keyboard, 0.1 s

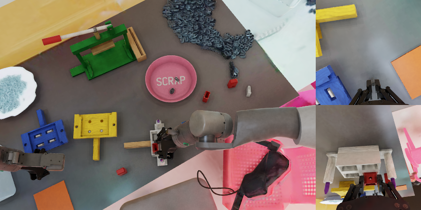R -43 796 138, -49 87 -4, 7 -1 -100, 25. L -373 830 88, 25 97 0, -2 0 -100, 7. Camera 855, -5 95 32, 100 6 0

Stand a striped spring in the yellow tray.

R> r1 z13 L> d1 r12 w3 x7
